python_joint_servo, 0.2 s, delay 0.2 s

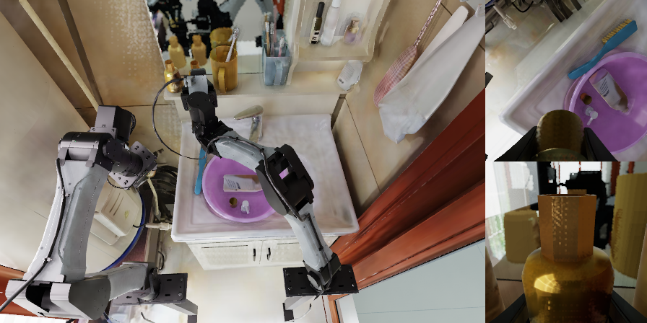R joints 40 126 101 30 34 -3, 544 88 314, 99 10 8, 10 -99 0, 45. L joints -6 72 86 -82 4 -53, 247 214 268, 36 -10 -93, 66 -67 33, 30. Camera -134 -32 870, 55 -1 -83, -5 -100 -2
right.servo_j([0.702, 2.193, 1.768, 0.518, 0.602, -0.056])
right.gripper.move(0.045)
left.servo_j([-0.100, 1.252, 1.494, -1.436, 0.063, -0.923])
left.gripper.move(0.030)

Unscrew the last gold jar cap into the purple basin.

right.servo_j([0.705, 2.193, 1.773, 0.503, 0.600, -0.058])
right.gripper.move(0.061)
left.gripper.move(0.000)
